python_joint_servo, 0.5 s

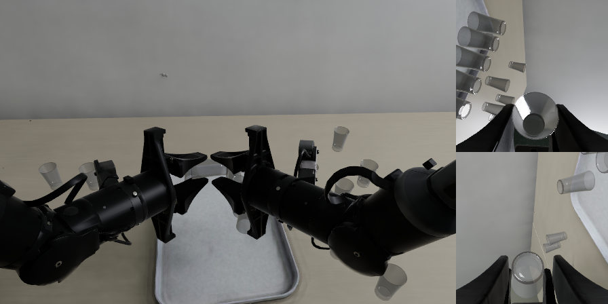R joints 34 112 -37 -12 -56 107, 357 -7 146, 68 70 -22, -28 -2 -96, 36. L joints -36 106 -33 6 -55 -103, 353 31 150, 74 -63 -22, 28 -1 96, 32. Camera 6 -21 462, 78 1 -63, 0 -100 -2
right.servo_j([0.592, 1.960, -0.644, -0.211, -0.973, 1.859])
right.gripper.move(0.036)
left.servo_j([-0.629, 1.843, -0.581, 0.104, -0.964, -1.800])
left.gripper.move(0.032)

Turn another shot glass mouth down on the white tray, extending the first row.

right.servo_j([0.584, 1.957, -0.649, -0.227, -0.966, 1.867])
right.gripper.move(0.026)
left.servo_j([-0.624, 1.845, -0.581, 0.114, -0.965, -1.801])
left.gripper.move(0.028)
